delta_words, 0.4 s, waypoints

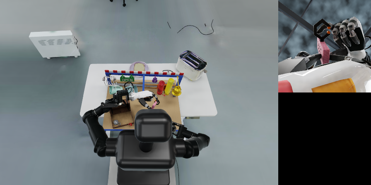R 96 979 445, -4 -99 16, -79 13 59, 11, tips -43 125 186, -51 167 198, -51 123 149, -71 125 142, -93 128 136. L 99 932 450, 66 30 -68, 71 3 70, 63, tips -1 123 174, 1 206 183, 17 140 131, 32 150 122, 53 158 115. Camera 1299, 0 86 51, 100 0 0

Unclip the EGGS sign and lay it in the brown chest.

R right 0 close 11t500499500i500500500 L right 0 tipaway 1 cw 1 close 63t500509498i503486501l500500500
